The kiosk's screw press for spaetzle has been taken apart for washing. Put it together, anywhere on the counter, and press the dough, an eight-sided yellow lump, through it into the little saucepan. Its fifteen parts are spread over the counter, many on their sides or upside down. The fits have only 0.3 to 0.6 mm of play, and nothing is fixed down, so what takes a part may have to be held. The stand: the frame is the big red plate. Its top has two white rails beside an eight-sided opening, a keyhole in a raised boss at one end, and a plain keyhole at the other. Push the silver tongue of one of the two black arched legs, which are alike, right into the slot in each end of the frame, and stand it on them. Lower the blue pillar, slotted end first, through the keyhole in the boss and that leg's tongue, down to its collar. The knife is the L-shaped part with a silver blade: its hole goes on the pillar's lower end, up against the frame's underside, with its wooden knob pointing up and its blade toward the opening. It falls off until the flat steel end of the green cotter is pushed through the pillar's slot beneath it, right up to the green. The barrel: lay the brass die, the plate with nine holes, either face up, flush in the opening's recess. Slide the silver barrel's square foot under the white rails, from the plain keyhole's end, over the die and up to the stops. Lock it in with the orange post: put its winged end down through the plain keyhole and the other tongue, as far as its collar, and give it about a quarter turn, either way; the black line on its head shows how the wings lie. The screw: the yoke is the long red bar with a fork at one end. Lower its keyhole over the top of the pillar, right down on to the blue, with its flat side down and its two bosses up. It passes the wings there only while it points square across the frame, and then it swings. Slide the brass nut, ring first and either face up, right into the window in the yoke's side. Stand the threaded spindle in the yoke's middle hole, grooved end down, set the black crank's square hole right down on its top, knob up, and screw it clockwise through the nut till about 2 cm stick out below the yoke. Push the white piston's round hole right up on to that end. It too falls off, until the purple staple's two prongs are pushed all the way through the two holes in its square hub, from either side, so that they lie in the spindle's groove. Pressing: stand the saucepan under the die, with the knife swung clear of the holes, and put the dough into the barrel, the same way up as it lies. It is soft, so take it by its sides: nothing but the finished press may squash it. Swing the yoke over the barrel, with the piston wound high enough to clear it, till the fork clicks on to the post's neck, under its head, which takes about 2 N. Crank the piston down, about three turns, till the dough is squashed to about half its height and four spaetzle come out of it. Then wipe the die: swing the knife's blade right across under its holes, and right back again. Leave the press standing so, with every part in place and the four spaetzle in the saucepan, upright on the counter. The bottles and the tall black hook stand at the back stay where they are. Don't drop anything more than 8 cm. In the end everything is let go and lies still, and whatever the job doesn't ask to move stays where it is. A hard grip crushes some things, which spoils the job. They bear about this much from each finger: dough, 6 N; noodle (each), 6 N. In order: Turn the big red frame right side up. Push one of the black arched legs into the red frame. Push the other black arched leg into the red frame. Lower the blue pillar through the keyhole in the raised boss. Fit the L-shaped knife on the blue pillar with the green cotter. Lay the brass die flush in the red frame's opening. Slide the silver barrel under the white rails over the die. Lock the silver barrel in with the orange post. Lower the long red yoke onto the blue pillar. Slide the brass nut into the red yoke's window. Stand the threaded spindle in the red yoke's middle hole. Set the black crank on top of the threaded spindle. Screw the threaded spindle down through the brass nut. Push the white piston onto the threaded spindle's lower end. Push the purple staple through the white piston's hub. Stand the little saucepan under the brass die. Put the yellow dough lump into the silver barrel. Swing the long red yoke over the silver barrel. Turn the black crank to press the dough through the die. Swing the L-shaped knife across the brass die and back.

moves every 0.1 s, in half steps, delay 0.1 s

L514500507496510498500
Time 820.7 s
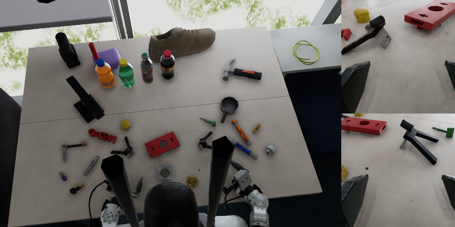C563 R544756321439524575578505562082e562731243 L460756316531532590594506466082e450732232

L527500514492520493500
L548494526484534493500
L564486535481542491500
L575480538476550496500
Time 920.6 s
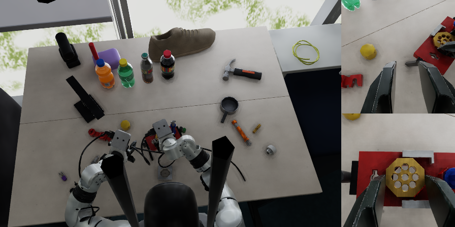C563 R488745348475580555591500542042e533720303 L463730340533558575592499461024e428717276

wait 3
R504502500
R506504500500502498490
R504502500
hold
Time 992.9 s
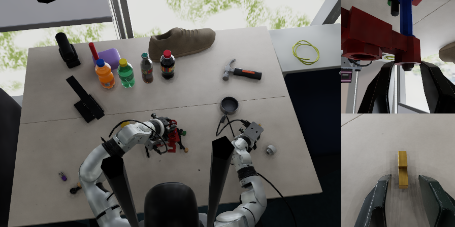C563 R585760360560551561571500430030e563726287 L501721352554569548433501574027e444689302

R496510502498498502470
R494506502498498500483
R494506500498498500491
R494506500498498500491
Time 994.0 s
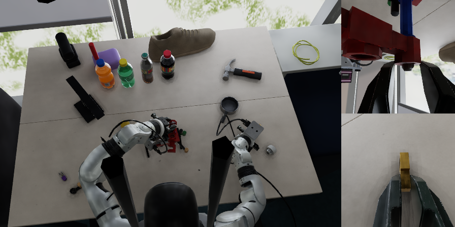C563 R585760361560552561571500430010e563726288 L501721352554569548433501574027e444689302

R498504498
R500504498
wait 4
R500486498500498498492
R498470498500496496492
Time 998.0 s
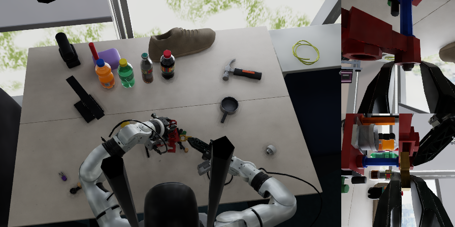C563 R512726339416499554502400501010e578708282 L501721352554569548433501574027e444689302

hold
hold
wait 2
R494500498500506502492
R488500497502510502492
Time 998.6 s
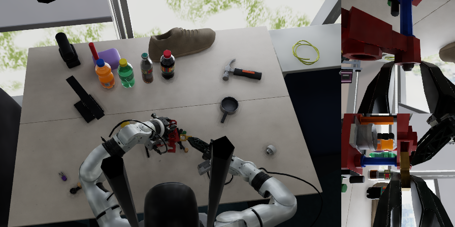C563 R512725339416498555502400500010e578708281 L501721352554569548433501574027e444689302

R488500497502510502492
R486500499502506502492
R486500499
R488502497
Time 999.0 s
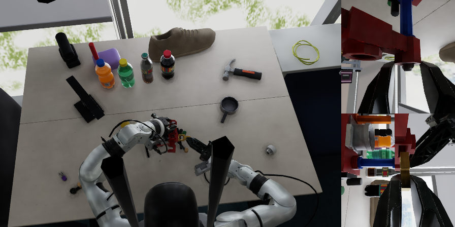C563 R510725339419496559504400498010e578709281 L501721352554569548433501574027e444689302

R494504498
R496504498
R496506498
R496504498
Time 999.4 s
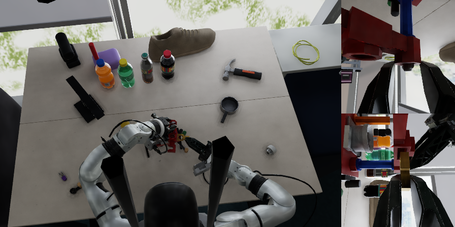C563 R510725339419496559504400498010e577709281 L501721352554569548433501574027e444689302

R496506498
R498504498
R498504498
hold
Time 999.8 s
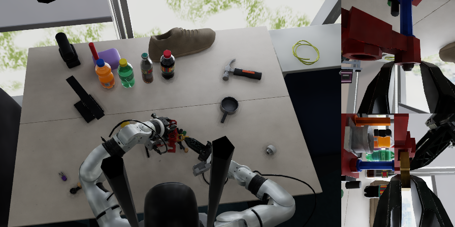C563 R509725339419496559504400499010e577710281 L501721352554569548433501574027e444689302

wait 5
R500500500500504500492
R502500498498506500492
hold
hold
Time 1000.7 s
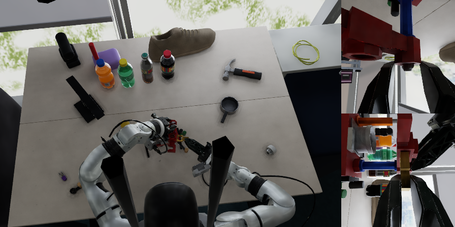C563 R509726338420497560504400500010e577710280 L501721352554569548433501574027e444689302

R504498502
R504498502
R504498502
hold
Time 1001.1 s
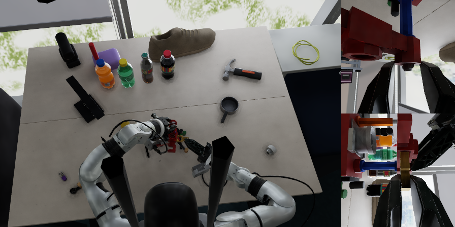C563 R509726338420497560503400499010e577710280 L501721352554569548433501574027e444689302

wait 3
R496498502
R494498502500500502492
R490498501
R484498501502500504492
R488500501
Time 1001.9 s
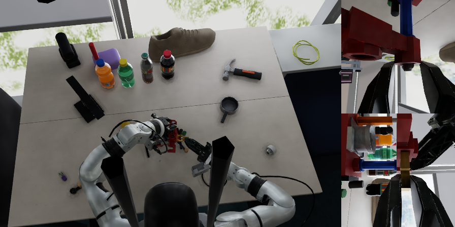C563 R509725339421496561504400499010e577710280 L501721352554569548433501574027e444689302

R490500497500500500492
R494500496
R494500496500498496492
R494500496
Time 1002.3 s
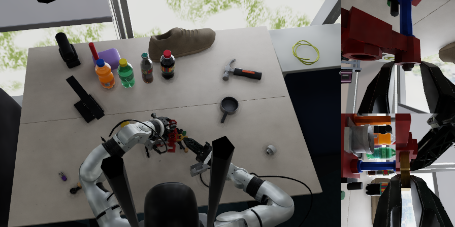C563 R508725339422496562504400499010e577711281 L501721352554569548433501574027e444689302

R494500496500496498492
R494500498500496500491
R496500498502498502492
hold
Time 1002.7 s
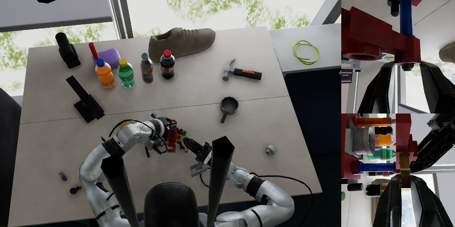C563 R508725339421497561504400499010e577711281 L501721352554569548433501574027e444689302

hold
R500500500500502500492
hold
hold
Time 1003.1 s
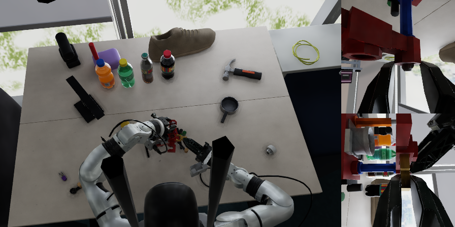C563 R508725339421496562504400499010e577711281 L501721352554569548433501574027e444689302

R500500500500498498492
hold
R500500500500498500492
hold
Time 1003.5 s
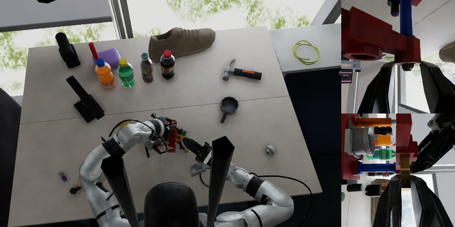C563 R508725339421496561504400499010e577711281 L501721352554569548433501574027e444689302

hold
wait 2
R494500500
R490500497
R484500497
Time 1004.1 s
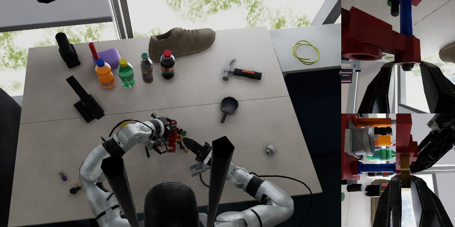C563 R507725339421496561504400499010e577712281 L501721352554569548433501574027e444689302

R482500499
R480500499
R478500498
R478500498
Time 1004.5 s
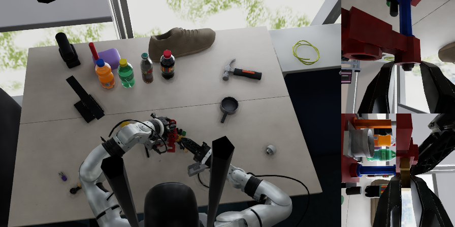C563 R506725339422496562504400499010e576713282 L500721353553569549432501574027e444689302

R476500496
R480500495 L504500498
R484500493 L506500496
R486500493498494500492 L508500495
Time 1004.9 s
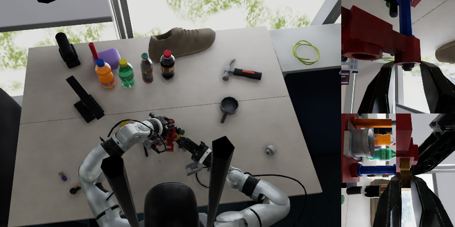C563 R504725340422496563504400498010e575713282 L499721353552569550431500573027e444688301

R486498493498494500491 L508500495
R486500493498494500491 L508500495
R487500491 L510500495
R489500491 L510500495
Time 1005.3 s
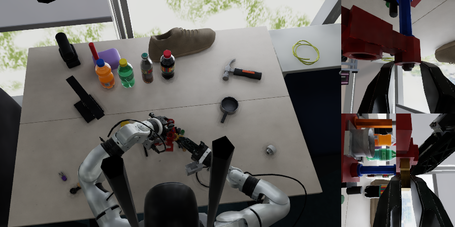C563 R504725340422497562503400498010e575713283 L499721353552569550431500573027e444688301

R489500491 L510500495
R489500491 L510500495
R489500491 L510500495
R489500491 L510500495
R489500491 L510500495
R489500491 L510500495
R488500493 L510500495
R488500493 L510500495
R494498498496492502491 L510500495
R498498502494488500492 L510500495
R498498502494488500491 L510500495
R496500502492496503491 L506500496
R490502501492504505491 L506500496
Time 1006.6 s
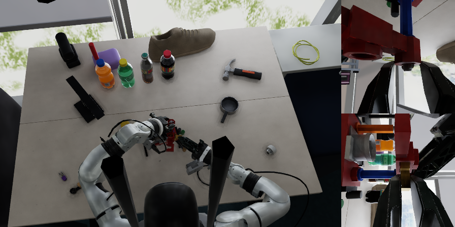C563 R503725340418499558502400501010e575712284 L499721353553569549432500573027e444689301

R492502501492506503491 L506500496
R494502500492506499491 L506500496
R498502498496502498491 L508500497
R498502498498500496491 L508500495
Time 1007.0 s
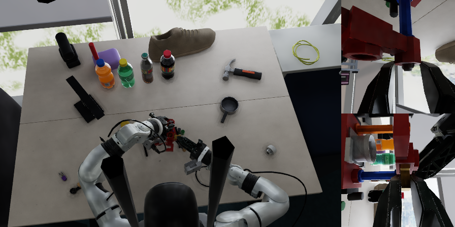C563 R502725340420500560502400503010e575713284 L499721353552569550431499573027e444688301

R498502498502496498492 L508500495
R498500498504494498492 L508500495
R498502498508496503492 L508500495
R500500498510498505492 L508500497
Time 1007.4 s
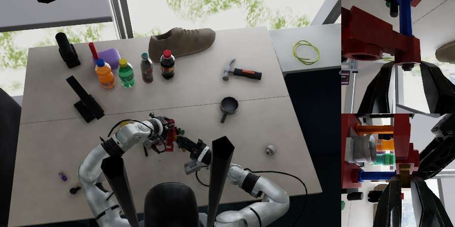C563 R502725340419500558501400502010e575713284 L500721353553569549432500573027e444688301

R500500500508502505492 L506500496
R502500500504506502492 L504500496
R500500500500506498492 L504500498
R500500502498504496492 L504500498
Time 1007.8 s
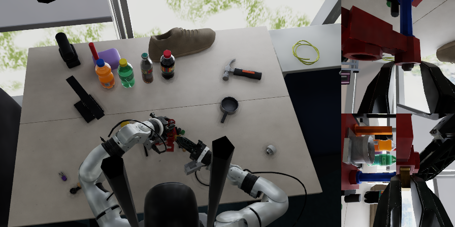C563 R502725340420497560503400499010e574713284 L500721353553569549432500573027e444689301

R500502502496498496492 L504500498
R502502500492496497492 L504500498
R502502500494498502492 L504500496
R502502500 L504500496
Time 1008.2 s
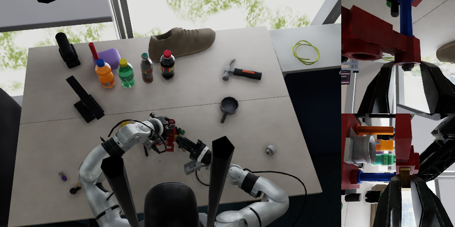C563 R502725340419500559501400501010e574713284 L500721353553569549432500573027e444689301

hold
L504500498
L504500498
hold
hold
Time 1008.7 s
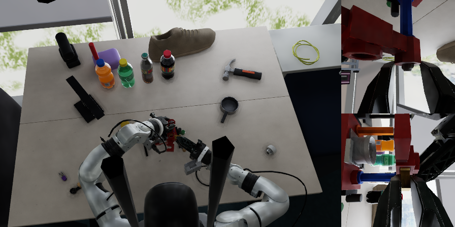C563 R502725340419500559502400501010e574713284 L500721353553569549432500573027e444689301

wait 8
R496500500
R492500499500504500492
R494500500
R496500498
hold
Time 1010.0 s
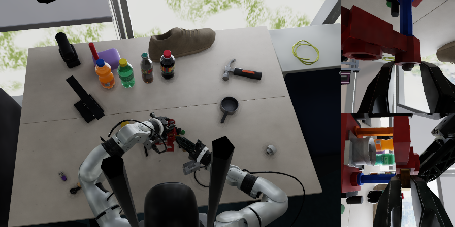C563 R501725340420499560503400502010e574714284 L500721353553569549432500573027e444689301

hold
hold
hold
hold
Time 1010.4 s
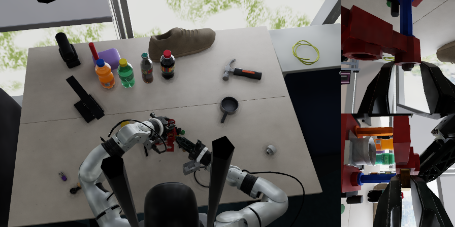C563 R501725340420499561502400502010e574714284 L500721353553569549432500573027e444689301

hold
hold
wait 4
R498500500500498500514 L502500498498500498520
R498500500500500500508 L502500498498500498520
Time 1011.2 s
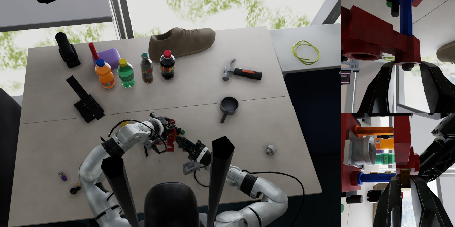C563 R501726340420500560502400502011e574714284 L500722352553570548432500574029e444689302

R500498502500500500505 L502498500500500498516
R505494508 L495488510506498498500
R506496506 L495488510506498498500
R506496506 L495488510
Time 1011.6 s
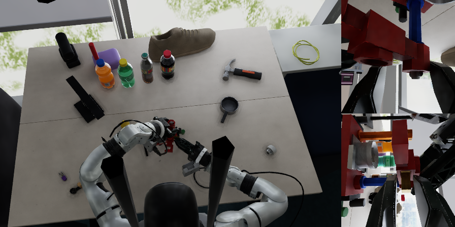C563 R501726339419500559502400503018e574714284 L501723351554571545434503575045e444689302

R504496504 L497490508
R504496504 L498492506
R502498502 L500492504
R511498493 L494484496
